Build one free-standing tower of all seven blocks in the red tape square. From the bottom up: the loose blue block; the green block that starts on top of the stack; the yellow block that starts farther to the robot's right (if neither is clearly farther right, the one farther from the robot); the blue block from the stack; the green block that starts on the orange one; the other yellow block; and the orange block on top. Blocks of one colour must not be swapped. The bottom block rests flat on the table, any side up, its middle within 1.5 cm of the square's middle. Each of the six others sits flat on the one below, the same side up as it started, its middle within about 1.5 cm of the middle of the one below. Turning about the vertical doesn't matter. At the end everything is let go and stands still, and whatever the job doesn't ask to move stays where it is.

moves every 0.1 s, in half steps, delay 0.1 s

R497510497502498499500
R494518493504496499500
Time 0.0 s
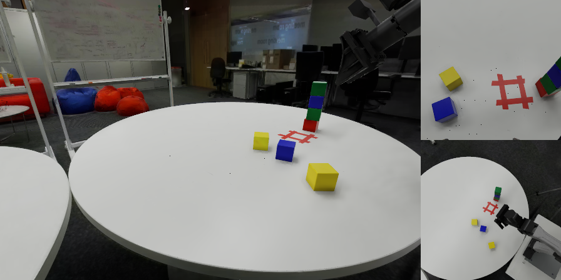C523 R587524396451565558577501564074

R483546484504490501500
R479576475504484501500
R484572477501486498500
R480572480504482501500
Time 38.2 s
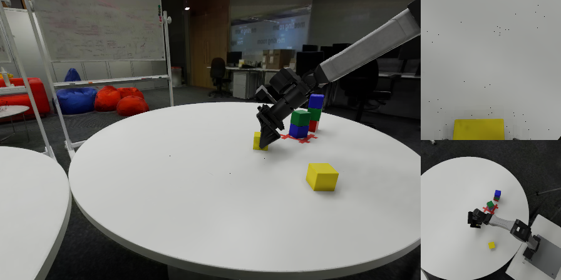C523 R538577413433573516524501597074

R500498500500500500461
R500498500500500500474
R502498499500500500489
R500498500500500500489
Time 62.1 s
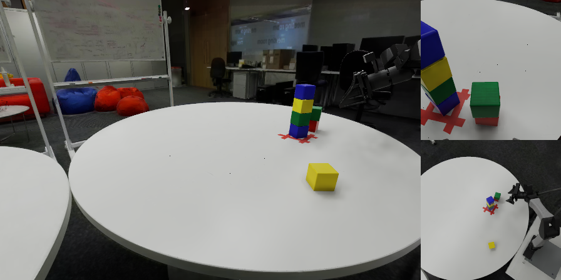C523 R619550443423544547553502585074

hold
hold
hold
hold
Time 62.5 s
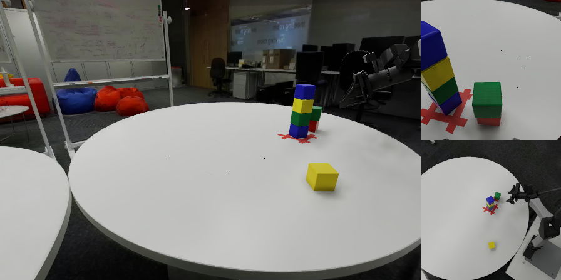C523 R619551442422544546552503585074

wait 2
R487510512
R473522524
R452534538
R440538547
R447526543506504498500
R458516544508506498500
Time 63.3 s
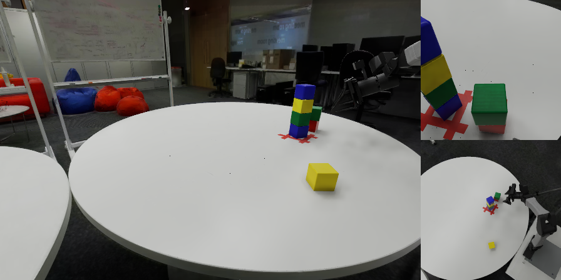C523 R612558445421544542550506587074

R468508544510508497500
R473506545508508498500
R475508538508508498500
R475508531506506498500
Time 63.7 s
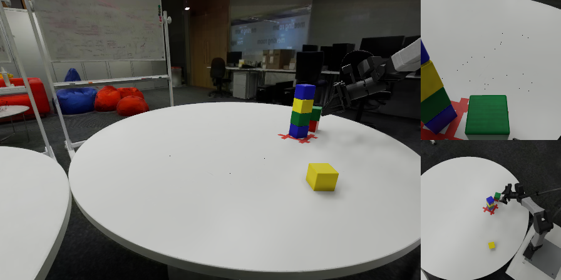C523 R607561450421544543550504586074

R481504524506506498500
R485502523504506499500
R487502522504506499500
R485502523506506498500
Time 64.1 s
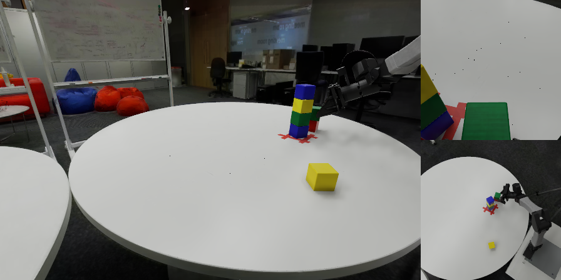C523 R604562452422544544551504586074

R483504521506504498500
R482506519
R488502516
R492500515504504499500
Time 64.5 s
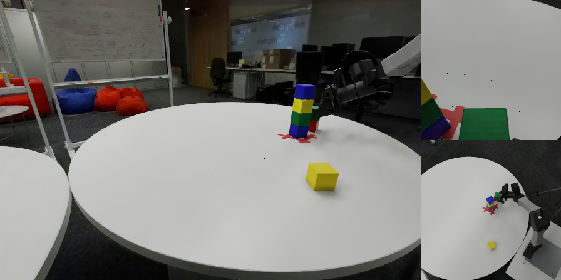C523 R602564453422544544551504586074

R495496512504506499500
R495496512504504499500
R497496511
R496496509
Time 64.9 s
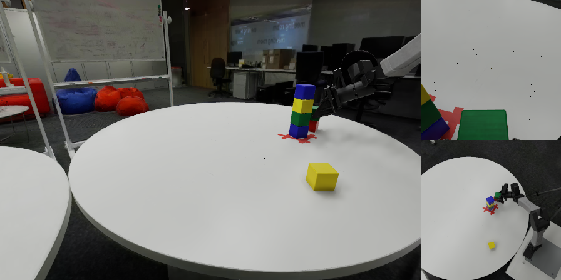C523 R602564454422544545551503586074

R496498509
R498498507
R499500504
hold
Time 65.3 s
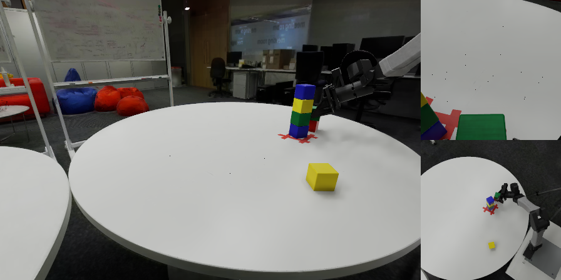C523 R601563455423544546552502585074

hold
hold
hold
R499500498500500500461
R499500498500500500461
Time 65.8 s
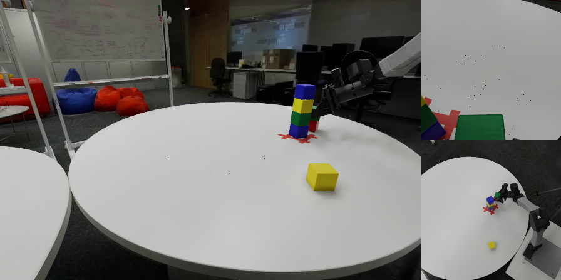C523 R601564455423544546552502585067

R499500498500500500474
R499500498500500500488
R499500498500500500488
R499500498500500500488
R501482498
R501464498
R501430498500510500490
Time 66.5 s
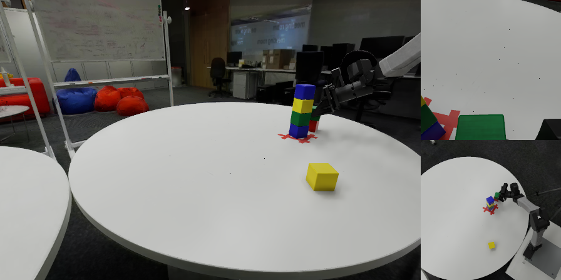C523 R601563455423544546552502585047

R503396497500520500490
R501358498502532499490
R499328498506540500490
R500358500509532502490
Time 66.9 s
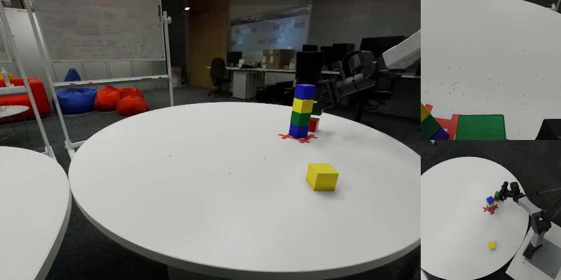C523 R601555455428546552560504580047

R502374493504538501490
R504394484498544501490
R497398474492550500490
R489382466496554501490
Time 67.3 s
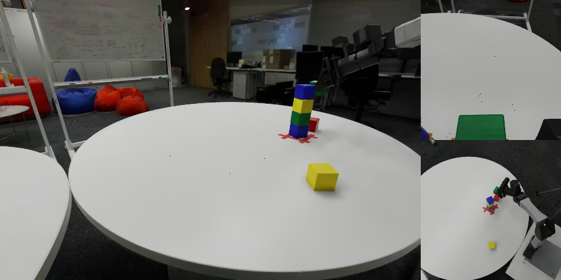C523 R600537455439545566573500568047

R476380457501552502490
R472390450502552501490
R473428447501548502490
R483462451498542501490
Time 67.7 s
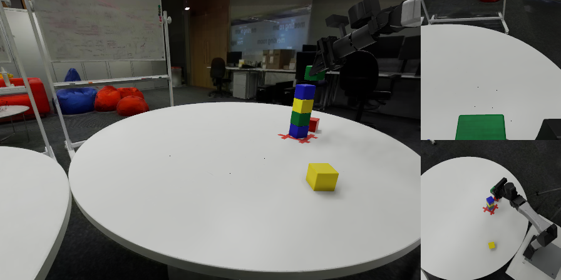C523 R591522450454544577586500552047

R493484456496538499490
R500492463496532499490
R512492474498526499490
R512490476500520500490
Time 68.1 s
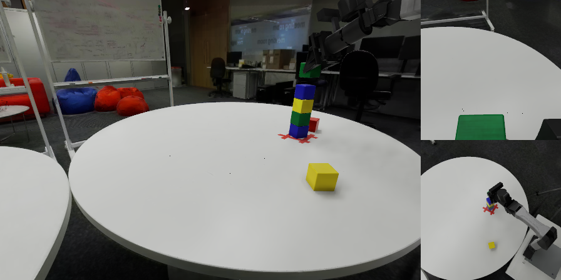C523 R584520444465545582592500539047

R510490477502516499490
R507492473502512499490
R503492472502510499490
R501490473502508499490
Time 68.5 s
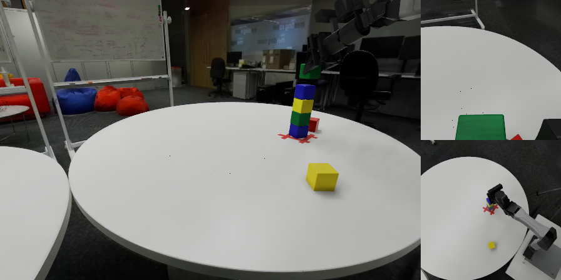C523 R584521442471546584595499533047

R502488477502508501490
R505490478502508501490
R507488481502506501490
R510486485
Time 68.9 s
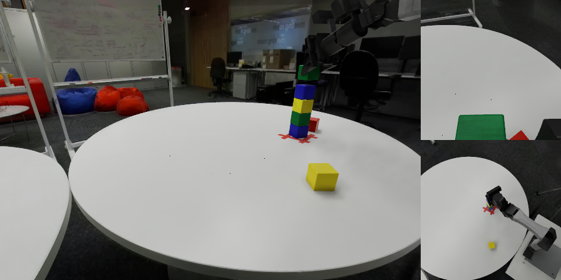C523 R582522440474546585595499530047

R513482488
R513482488
R513482488
R511482487
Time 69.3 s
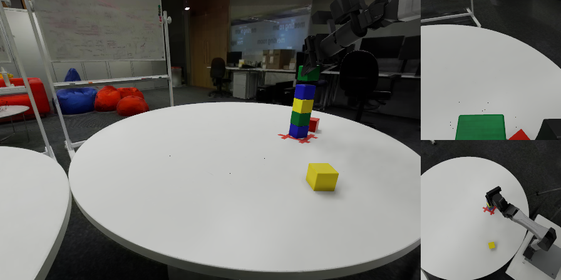C523 R582522440475546585596499529047

R510482489
R507488494
R503500497
R500508500
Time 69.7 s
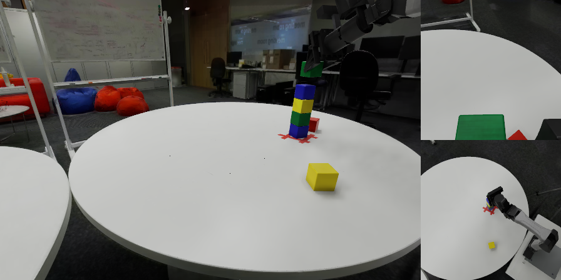C523 R583519439474544586596499529047

R498510501
R499508502
R499506502
R499506502
R498506501
R498506501
R498506501
R501506502
R491514505
R485522504
R479526506
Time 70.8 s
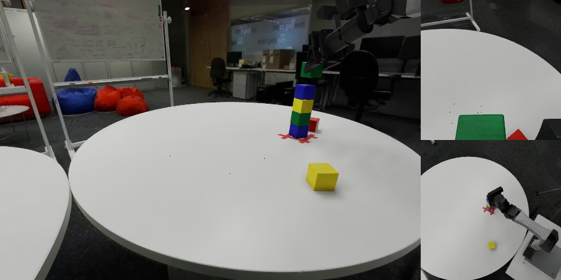C523 R583520439475544586596499529047

R481520505
R488516507
R494510508
R494510508
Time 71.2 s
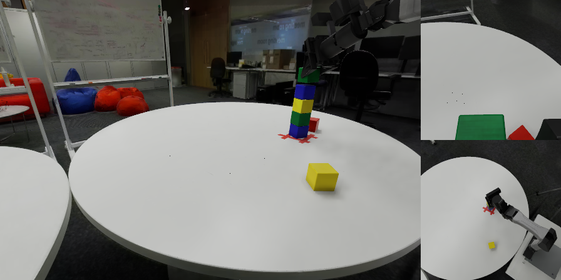C523 R581524438475547585596498529047

R494506508
R494506508
R494508508
R494506508
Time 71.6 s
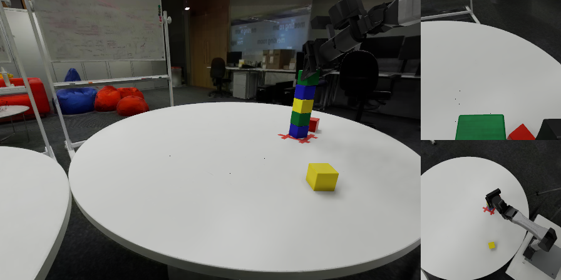C523 R582526438475546585596498529047

R495504505
R497504503
R497504503
R497504503
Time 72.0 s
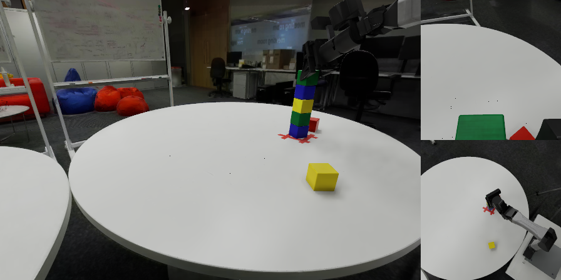C523 R581526439475545586596499529047

R497504503
R497504503
R499504502
R499504502
hold
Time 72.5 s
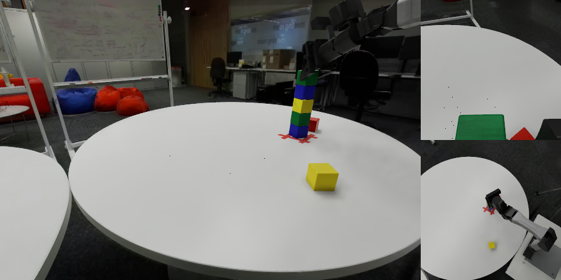C523 R581526439475544586596499529047

hold
hold
hold
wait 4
R501502498498500499527
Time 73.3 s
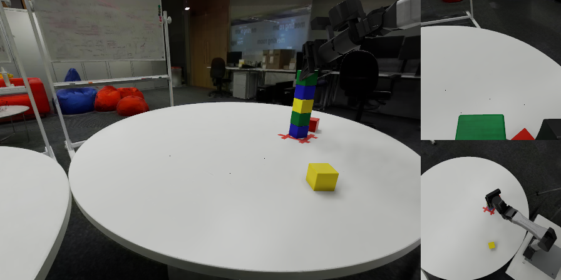C523 R581526440475544586596499529047

R501502496498500499528
R502502493498500499523
R503498489
R509492473
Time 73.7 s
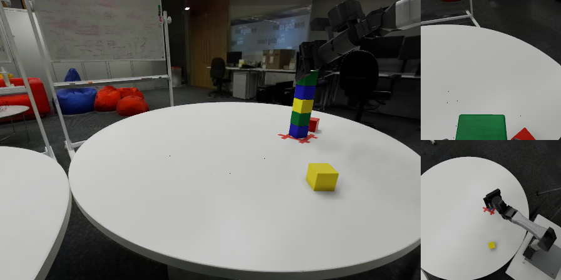C523 R581527440475544586596499529075

R513488457
R521480432
R527462416502498501500
R521468407503488503500
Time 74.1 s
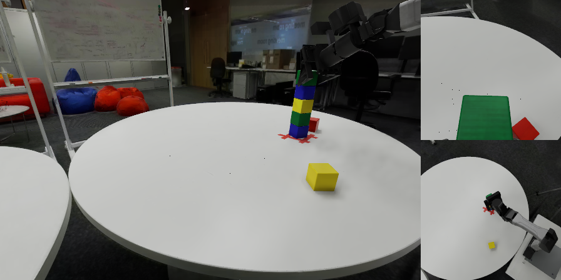C523 R582530434475548584595497530074

R515486409503480503500
R508510415499474502500
R497526418496466501500
R489522418499458502500
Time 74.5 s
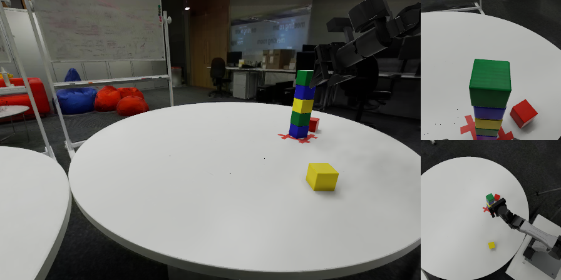C523 R585531420469549582593498537074

R484506432503462503500
R481498430503458505500
R479498429506454507500
R483496444506460507500
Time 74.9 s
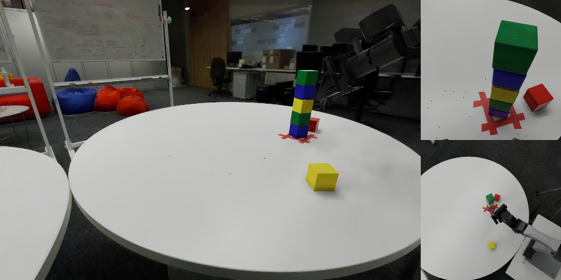C523 R585538409457553573586499551074

R483504436503456505500
R478506433503452503500
R481514420503446503500
R481518414502442501500
